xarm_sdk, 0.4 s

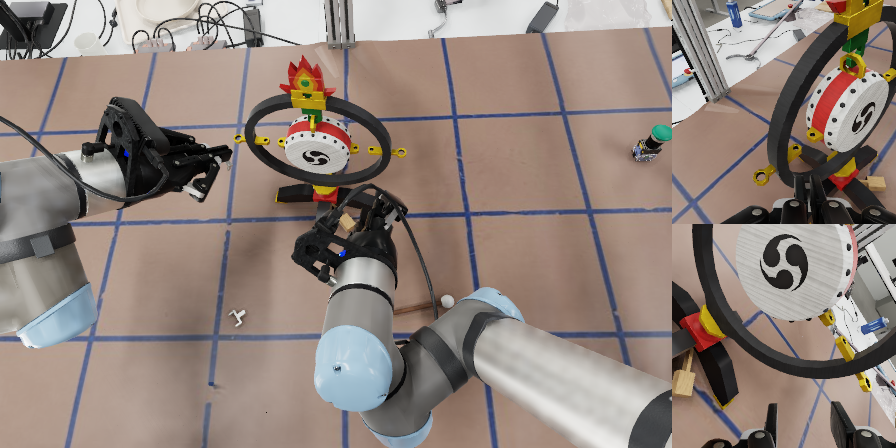R 481 -57 201, 85 -9 -51, 38 -57 73, 40. L 541 170 269, 57 -56 -60, -75 -65 -11, 7. Camera 188 -38 806, 40 6 -92, 0 -100 -7
right.set_servo_cartesian([481.5, -57.4, 201.2, 125.0, -26.7, 66.3])
right.set_gripper_position(385)
left.set_servo_cartesian([540.7, 169.8, 268.7, -169.4, -52.4, -57.6])
left.set_gripper_position(71)

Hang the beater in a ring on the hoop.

right.set_servo_cartesian([443.2, -116.0, 152.0, 145.3, -4.8, 76.8])
right.set_gripper_position(389)
left.set_servo_cartesian([530.9, 98.7, 259.9, -149.8, -54.0, -57.6])
left.set_gripper_position(0)
